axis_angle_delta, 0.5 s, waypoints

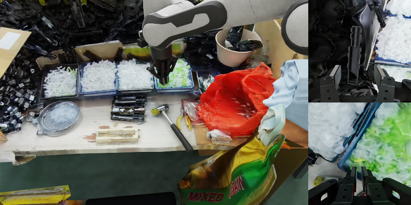R 603 -98 83, -11 -7 -99, 54 -84 0, 9. L 768 191 262, 17 1 -99, -98 -12 -16, 50. Camera -124 -13 727, 69 -4 -72, -8 -100 -2

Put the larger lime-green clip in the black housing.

right position: 0.2 -0.1 -1.1; rotation: -0.55 -0.84 0.06 0.6; gripper: 0.9
left position: 0.0 0.0 0.0; gripper: 5.0
